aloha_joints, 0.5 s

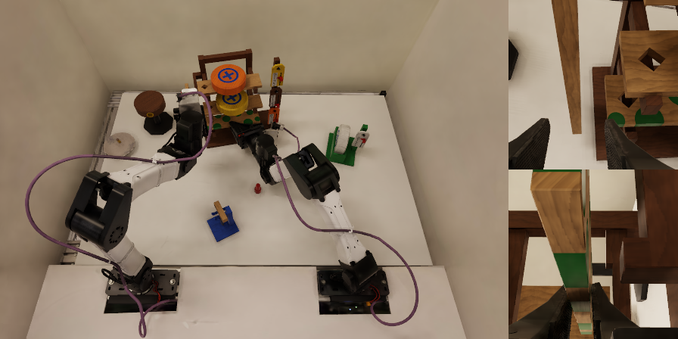R joints 33 147 82 66 7 90, 535 57 88, 90 44 2, 1 2 -100, 10. L joints -26 96 58 20 -33 -11, 466 178 199, 96 15 -25, 15 -99 1, 34. Camera -166 -8 964, 50 -1 -86, 0 -100 1
[-0.451, 1.667, 1.009, 0.347, -0.584, -0.188, 0.41, 0.572, 2.562, 1.430, 1.151, 0.115, 1.573, 0.12]

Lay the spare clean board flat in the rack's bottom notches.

[-0.423, 1.729, 1.066, 0.352, -0.582, -0.187, 0.41, 0.571, 2.568, 1.432, 1.157, 0.113, 1.576, 0.00]
